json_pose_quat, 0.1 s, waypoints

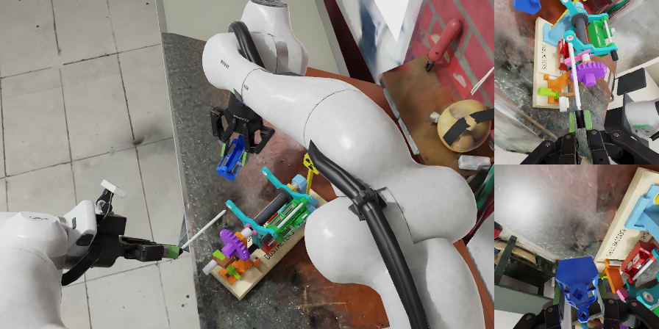R 636 -74 166, -32 28 -90, -66 -75 0, 44. L 444 98 189, -7 -85 -52, -59 -38 71, 12. Camera 2 62 1208, 50 -13 -86, -25 -97 0
{"right": {"position": [0.636, -0.074, 0.166], "rotation": [0.077, -0.913, 0.343, 0.206], "gripper": 0.044}, "left": {"position": [0.444, 0.098, 0.189], "rotation": [0.473, 0.823, -0.290, 0.122], "gripper": 0.012}}

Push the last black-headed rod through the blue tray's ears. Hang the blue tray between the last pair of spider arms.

{"right": {"position": [0.614, -0.058, 0.176], "rotation": [0.078, -0.862, 0.435, 0.249], "gripper": 0.004}, "left": {"rotation": [0.473, 0.822, -0.290, 0.125], "gripper": 0.000}}
